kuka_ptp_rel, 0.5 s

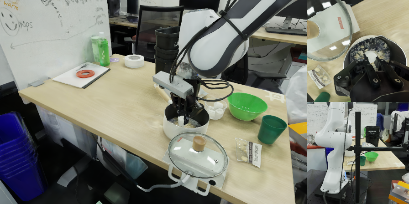R joints 4 29 6 -117 -2 145 102, 576 110 71, -4 3 -100, 100 -3 -4, 22. Camera 255 516 465, 65 -53 -54, -62 -79 4

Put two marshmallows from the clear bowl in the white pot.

PTP_REL {A1 -0.06, A2 2.40, A3 -0.10, A4 0.41, A5 0.13, A6 2.06, A7 -0.44}
GRIP(23.0)
